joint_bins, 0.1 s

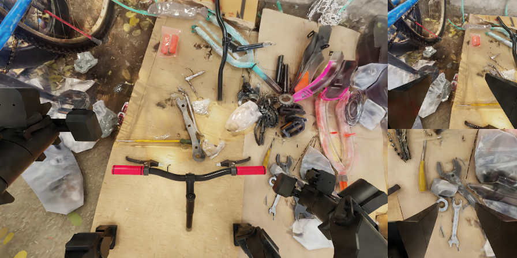R joints -51 66 41 -47 -8 -26, 164 -397 75, 30 -14 -94, -40 -92 1, 58. L joints 0 69 73 -43 0 1, 351 228 285, 77 0 -63, -1 -100 -1, 86. Camera 216 -35 637, 24 -4 -97, 0 -100 4

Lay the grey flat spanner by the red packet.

120 120 119 127 127 127 171 128 128 128 128 128 128 255
